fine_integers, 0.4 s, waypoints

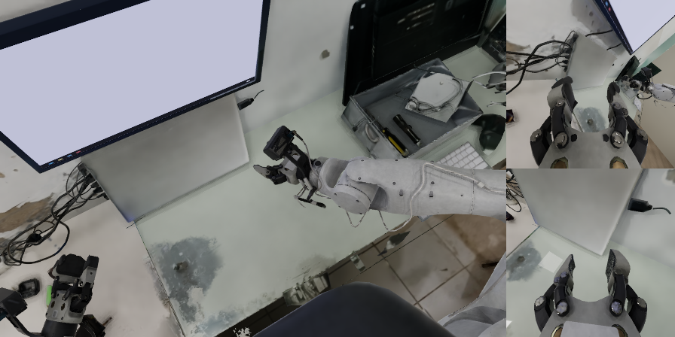R 520 -210 162, 80 44 -40, 48 -88 1, 60. L 482 234 210, 78 -63 6, -54 -61 58, 58. Camera 189 12 914, 38 -22 -90, -50 -86 0
51992,-20961,16215,-23550,-6044,-15352,5973,48187,23434,21030,17055,-475,14390,5775

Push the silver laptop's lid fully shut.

done
